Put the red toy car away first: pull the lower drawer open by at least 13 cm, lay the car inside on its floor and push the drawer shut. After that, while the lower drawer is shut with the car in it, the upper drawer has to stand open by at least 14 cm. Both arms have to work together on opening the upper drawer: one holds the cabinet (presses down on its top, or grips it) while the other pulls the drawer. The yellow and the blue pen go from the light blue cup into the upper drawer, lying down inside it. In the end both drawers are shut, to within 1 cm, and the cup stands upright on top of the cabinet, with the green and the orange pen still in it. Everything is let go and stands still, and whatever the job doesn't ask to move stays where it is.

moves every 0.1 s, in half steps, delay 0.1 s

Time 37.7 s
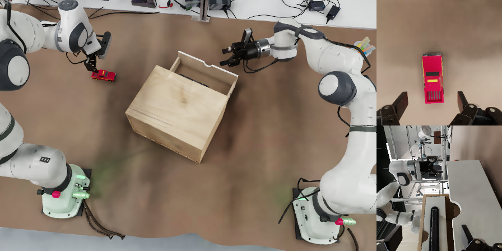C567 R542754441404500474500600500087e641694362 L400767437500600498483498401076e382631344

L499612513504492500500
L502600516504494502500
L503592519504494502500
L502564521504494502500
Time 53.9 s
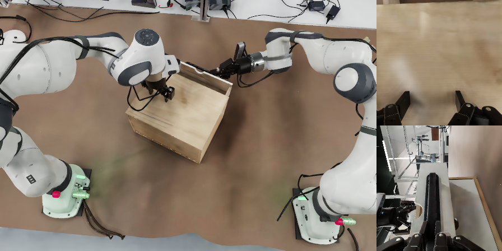C567 R533752421403503474503600500016e643675358 L477741382501600500589499453070e390623315

R554500619499498506490 L509540504
R546500607499498506490 L509540504
R538500594499498506490 L509540504
R523502565499498506490 L509540504
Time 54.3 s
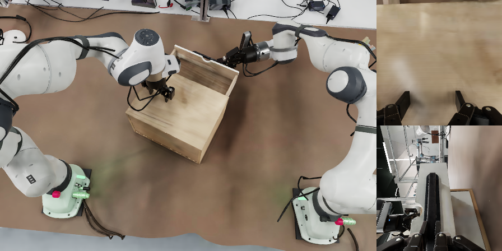C567 R541752436404503474503600500016e643685361 L477741382501600500589499453070e390623315

R510502540499498506490 L509540504
R503502523499500506490 L509540504
R498502514 L509540504
R497502512 L509540504
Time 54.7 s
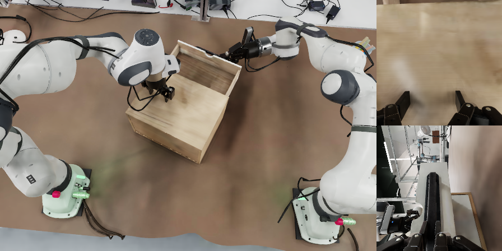C567 R543752441404502473502600500016e642691362 L477741382501600500589499453070e390623315

R497502512 L509540504
R495502511 L509540504
R495502511 L509540504
R494502508 L509540504
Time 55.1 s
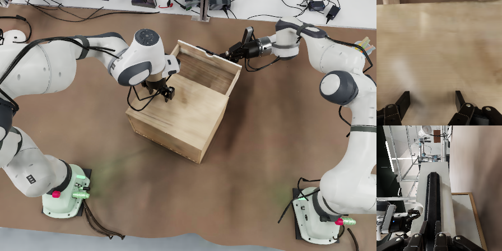C567 R544752442404501472501600500016e642693362 L477741382501600500589499453070e390623315

R494502508 L509540504
R493502506 L509540504
R493502506 L509540504
R492502503 L509540504
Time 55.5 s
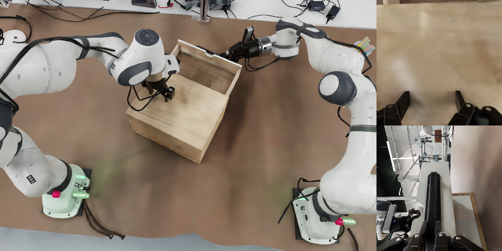C567 R544752442404500472500600500016e642694362 L477741382501600500589499453070e390623315

R492502503 L509540504
R494502504498502499516 L510540502
R494502504498502499516 L510540502
R507502510498502499516 L509520504
